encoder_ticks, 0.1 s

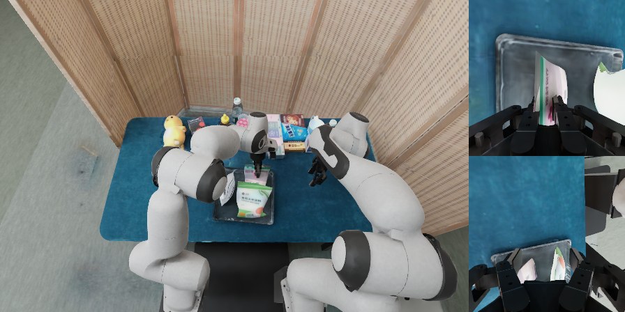R joints 1 -14 -8 -138 10 109 41, 387 -253 249, -24 23 -94, -96 9 26, 61. L joints -10 27 -17 -111 -7 121 20, 466 -38 92, -36 -9 -93, -93 -3 37, 10. Camera -88 47 1193, 51 3 -86, 7 -100 1
2058,1885,1961,473,2165,3285,2516,61,1931,2358,1850,782,1965,3420,2276,10

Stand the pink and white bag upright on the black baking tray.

2058,1885,1961,473,2165,3285,2516,61,1930,2360,1851,783,1968,3423,2274,0
